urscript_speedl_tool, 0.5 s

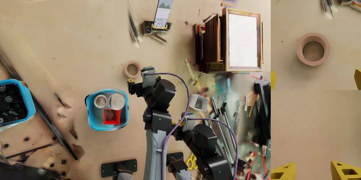R 344 569 -162, -3 91 40, 100 -1 10, 38. L 164 569 52, -10 75 65, 98 -4 19, 92. Camera 723, 23 97 0, 97 -23 0

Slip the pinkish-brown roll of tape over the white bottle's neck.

speedl(in_tool([0.000, 0.000, 0.000, 0.00, 0.00, 0.00]), a=5) # right
rq_move(152) # right
speedl(in_tool([-0.030, 0.002, 0.038, 0.00, 0.00, 0.00]), a=5) # left
rq_move(0) # left
